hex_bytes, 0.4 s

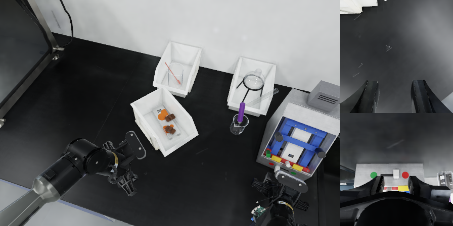R 351 732 207, 35 57 74, -90 0 43, 37. L -112 647 211, 28 95 16, 52 -1 -85, 29. Camera 790, 0 84 54, 100 -1 0

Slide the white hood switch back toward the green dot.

7F88028998008008009CF800800800800800800B28
